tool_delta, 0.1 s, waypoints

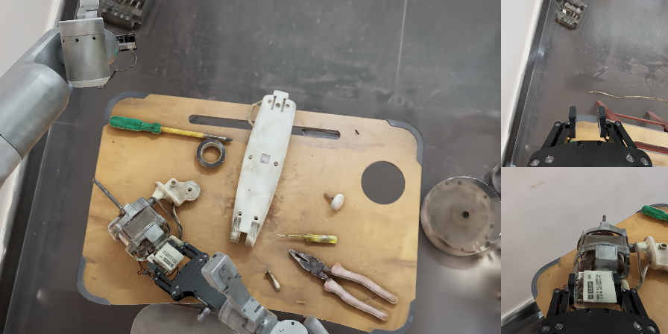R -142 1157 139, -80 21 56, 60 23 76, 43. L -232 1073 496, -4 89 46, 99 0 10, 25. Camera 1222, 0 97 25, 100 0 0

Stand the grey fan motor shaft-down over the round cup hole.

R531511491513462503457 L500500500500500500501
